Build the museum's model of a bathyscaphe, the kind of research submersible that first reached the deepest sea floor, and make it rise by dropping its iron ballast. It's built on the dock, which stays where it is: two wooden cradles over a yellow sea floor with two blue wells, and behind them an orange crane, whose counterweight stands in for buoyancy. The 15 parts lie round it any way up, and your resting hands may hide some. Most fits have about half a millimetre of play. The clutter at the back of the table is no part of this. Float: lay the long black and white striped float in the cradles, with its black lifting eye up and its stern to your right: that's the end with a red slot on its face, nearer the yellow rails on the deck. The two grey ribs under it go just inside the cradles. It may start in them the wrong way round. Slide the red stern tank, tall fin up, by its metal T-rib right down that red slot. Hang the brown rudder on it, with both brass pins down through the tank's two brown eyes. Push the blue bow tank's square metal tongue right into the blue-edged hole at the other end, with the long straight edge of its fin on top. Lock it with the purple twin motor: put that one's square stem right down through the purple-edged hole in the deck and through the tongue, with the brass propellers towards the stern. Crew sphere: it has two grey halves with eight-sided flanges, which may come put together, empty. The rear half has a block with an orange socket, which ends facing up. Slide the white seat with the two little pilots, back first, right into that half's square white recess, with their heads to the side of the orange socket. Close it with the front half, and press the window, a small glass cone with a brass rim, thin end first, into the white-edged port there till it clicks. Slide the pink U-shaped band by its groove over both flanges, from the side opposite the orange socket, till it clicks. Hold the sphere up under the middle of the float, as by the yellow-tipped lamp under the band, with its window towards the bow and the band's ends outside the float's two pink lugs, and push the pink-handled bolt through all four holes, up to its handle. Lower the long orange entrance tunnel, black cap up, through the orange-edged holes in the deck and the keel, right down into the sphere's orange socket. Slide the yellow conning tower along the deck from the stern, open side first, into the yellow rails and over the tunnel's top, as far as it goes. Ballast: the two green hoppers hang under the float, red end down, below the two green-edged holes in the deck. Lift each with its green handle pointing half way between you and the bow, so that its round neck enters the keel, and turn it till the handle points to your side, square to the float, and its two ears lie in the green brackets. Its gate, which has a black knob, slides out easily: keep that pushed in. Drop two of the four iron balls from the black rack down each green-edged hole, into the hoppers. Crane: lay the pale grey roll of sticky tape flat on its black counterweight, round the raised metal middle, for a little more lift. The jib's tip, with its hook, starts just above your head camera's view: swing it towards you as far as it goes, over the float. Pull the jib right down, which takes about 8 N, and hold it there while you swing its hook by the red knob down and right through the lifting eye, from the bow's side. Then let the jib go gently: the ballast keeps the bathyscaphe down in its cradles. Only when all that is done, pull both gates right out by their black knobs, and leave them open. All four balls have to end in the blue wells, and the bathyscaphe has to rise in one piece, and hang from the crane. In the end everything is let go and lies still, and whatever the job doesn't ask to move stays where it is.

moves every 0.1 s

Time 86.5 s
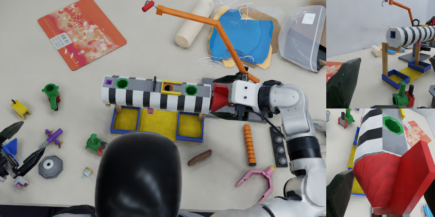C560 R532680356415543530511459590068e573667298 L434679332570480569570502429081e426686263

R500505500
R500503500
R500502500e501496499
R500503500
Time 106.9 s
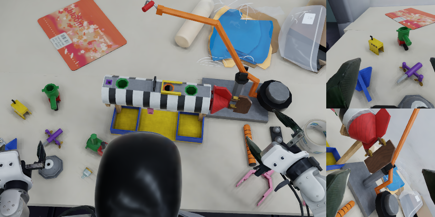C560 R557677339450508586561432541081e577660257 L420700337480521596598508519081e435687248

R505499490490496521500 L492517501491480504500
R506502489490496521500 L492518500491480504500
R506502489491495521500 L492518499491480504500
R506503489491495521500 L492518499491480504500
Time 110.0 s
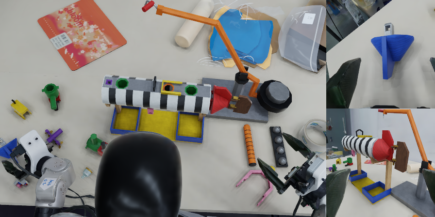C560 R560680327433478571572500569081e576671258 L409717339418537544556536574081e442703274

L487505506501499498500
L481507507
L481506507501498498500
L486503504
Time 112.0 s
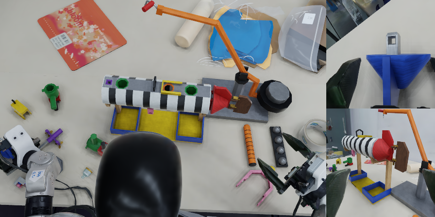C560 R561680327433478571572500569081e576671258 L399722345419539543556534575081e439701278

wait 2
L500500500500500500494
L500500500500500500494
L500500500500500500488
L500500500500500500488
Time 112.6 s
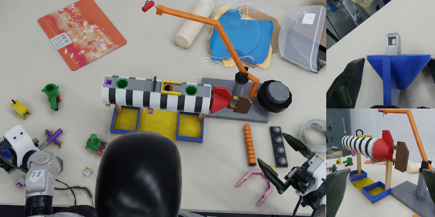C560 R561680327433478571572500569081e576671258 L399721345419539543556534575071e439701278

L500500500500500500488
L500500500500500500488
L500500500500500500494
L500500500500500500494
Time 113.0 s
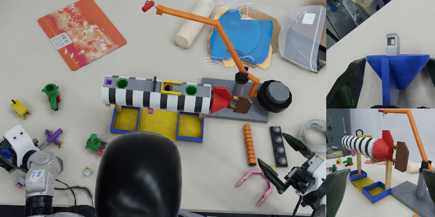C560 R561680327433478571572500569081e576671258 L399721345419539543556534575068e439701279

L500500500500500500494
L500500500500500500504
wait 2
L502486501
L504472501
L511468505504508499500
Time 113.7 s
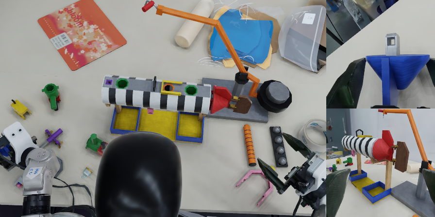C560 R561680327433478571572500569081e576671258 L399718345418539543556535575068e438700279

L516474507507516499500
L521480509509521499500
L523481511510522498500
L524480512510522499500
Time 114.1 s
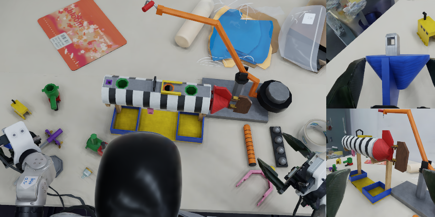C560 R561680327433478571572500569081e576671258 L405710347431536562572528564068e434698273

L524480512509522500500
L524481511508522501500
L522481510507522501500
L521481509507522502500
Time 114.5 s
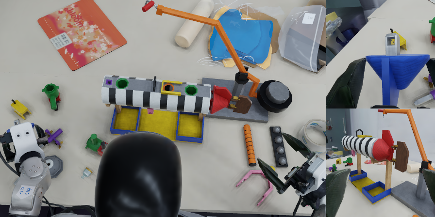C560 R561680327433478571572500569081e576671258 L415705351454530583588524541068e431694267

L520480509507522503500
L520480509506522504500
L520480508505522505500
L519481508504521505500
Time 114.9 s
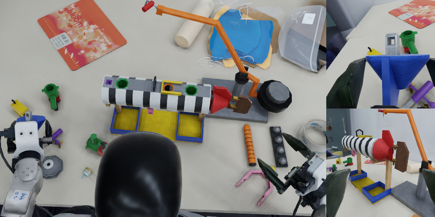C560 R561680327433478571572500569081e576671258 L422700353475525594595525519068e428690264

L518483507504521506500
L516484506503520506500
L516484506503520507500
L516484506502520507500
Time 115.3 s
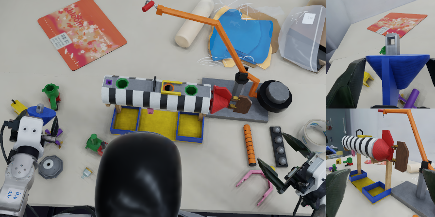C560 R561680327433478571572500569081e576671258 L430695355500521598595532493068e425685265

L515486506502520507500
L515486506502520508500
L515486506502520508500
L515488506500520509500
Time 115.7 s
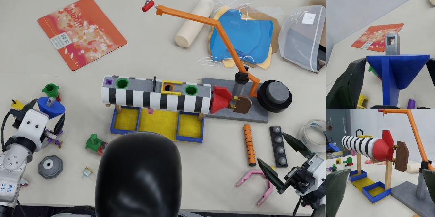C560 R561680327433478571572500569081e576671258 L437690358527521594584542466068e422681269

L515490506499519509500
L515491505499519509500
L515492505498519509500
L514493505498519510500
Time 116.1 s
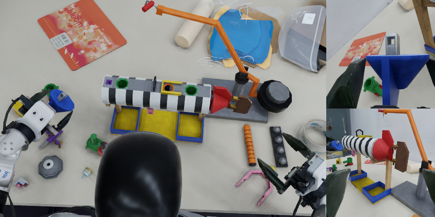C560 R561680327433478571572500569081e576671258 L444687359547528584567551446068e420676276

L513493505497518510500
L512495505496517510500
L512495505495517511500
L512496504494516512500
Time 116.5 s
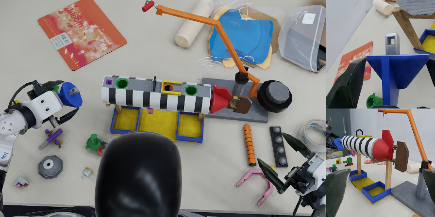C560 R561680327433478571572500569081e576671258 L450684361561538570544557430068e419672285

L511498504493515513500
L511499503492514513500
L509499504491513514500
L509500503490512515500
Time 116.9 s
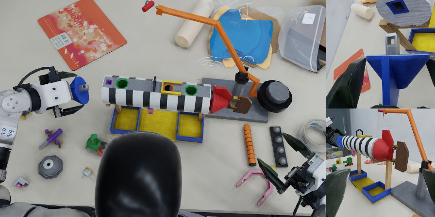C560 R561680327433478571572500569081e576671258 L455681363565554553518557420068e421668294

L509501503489511515500
L504503502492506509500
L503503502492504509500
L504500502492505509500
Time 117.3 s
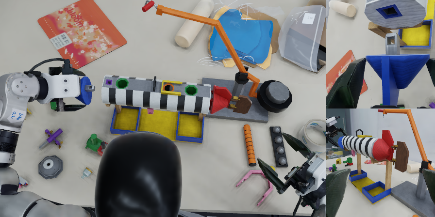C560 R561680327433478571572500569081e576671258 L457682363561567542502551414068e424666301

L506495504493505509500
L504499502493503507500
L505500502494502506500
L508499502496502505500
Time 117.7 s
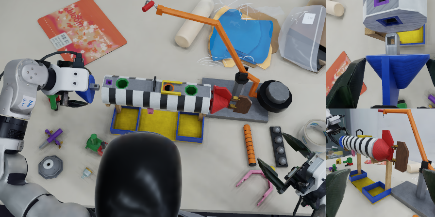C560 R561680327433478571572500569081e576671258 L460681364554578532490544411068e428663307

L508497502496502504500e505487507
L505497501e503489503
L503498501
L502498501
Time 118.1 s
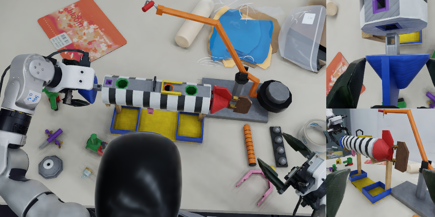C560 R561680327433478571572500569081e576671258 L461682363551581528486540409068e430660309

L502495502
L503494502501500497500
L503494502501500497500
L503494502
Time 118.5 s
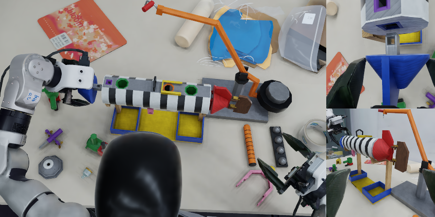C560 R561680327433478571572500569081e576671258 L461682364552581528487540409068e430660309

L503495501
L502497500
hold
hold
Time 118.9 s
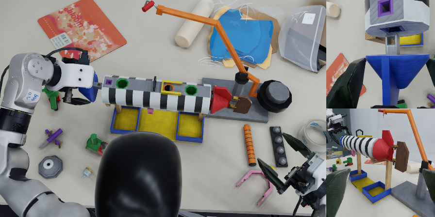C560 R561680327433478571572500569081e576671258 L462680364553580529488541409068e430660309

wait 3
L501500500501500501500
L502500500
hold
L500501500
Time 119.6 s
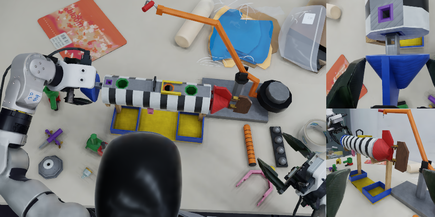C560 R561680327433478571572500569081e576671258 L463680364553580529487541410068e430660309

L500501500e497492497
L501501499e497491496
L502503498
L504505498
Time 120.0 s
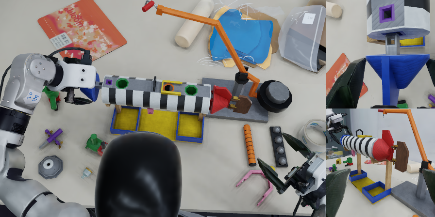C560 R561680327433479571572500569081e576671258 L463680364552580530488542410068e429658308

L505503499
L504501500
L504501500
L504501500
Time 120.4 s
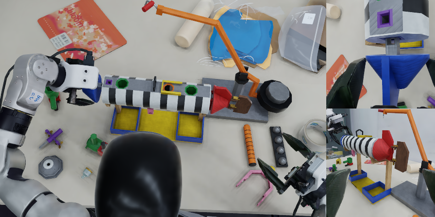C560 R561680327433478571572500569081e576671258 L464680363552580529488541410068e429658308

L504500500
L504500500e499494499
L504500500e499493498
L504501499
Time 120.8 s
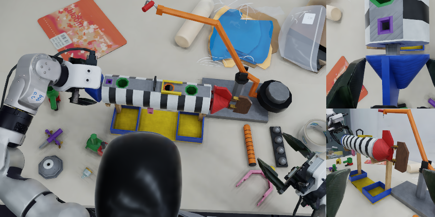C560 R561680327433479571572500569081e576671258 L465680363552580529487541410068e429656308

L503503499
L503501500
L502500500
L502500500
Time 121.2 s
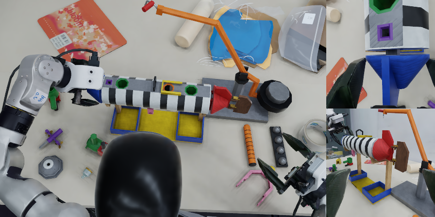C560 R561680327433479571572500569081e576671258 L467680363552580529487541410068e429656308

L503500500
L503500500
L503500500
L503500500
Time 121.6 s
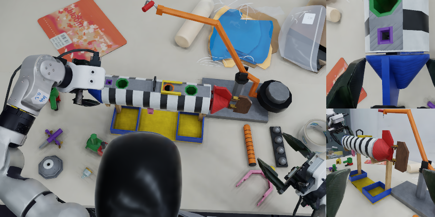C560 R561680327433479571572500569081e576671258 L467680363552580529488541410068e429656308

L502500500
L502500500
L503500500
L503500500
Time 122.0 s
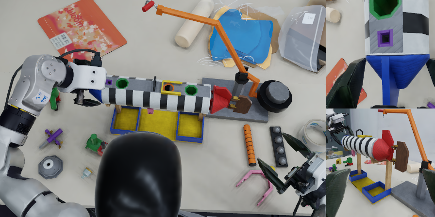C560 R561680327433479571572500569081e576671258 L468680363552580529488541410068e429656309

L503500500e500494499
L503500500e500494499
L502501499
L502501499
